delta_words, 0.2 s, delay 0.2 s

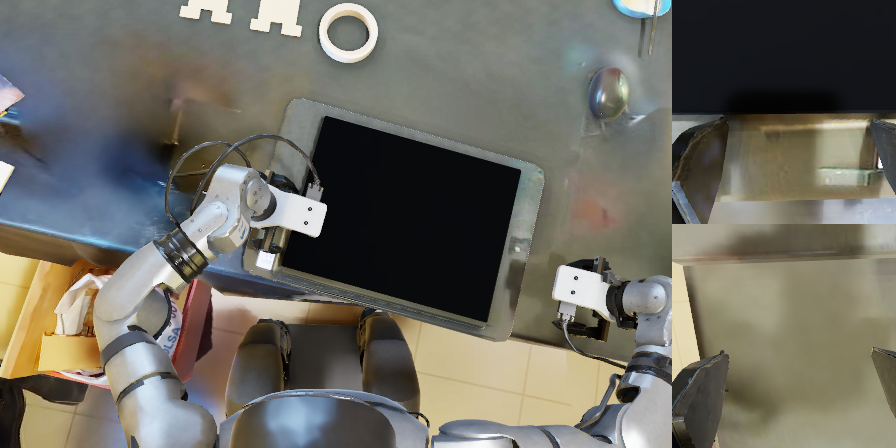R 384 821 0, -29 96 5, 27 3 96, 79. L -45 836 115, 31 95 -11, -27 -2 -96, 80. Camera 868, 4 99 13, 100 -4 0

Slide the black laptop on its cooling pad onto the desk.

R right 16 up 59 near 46 tipaway 1 tipleft 1 open 1 L right 22 up 3 near 3 cw 2 tipright 1
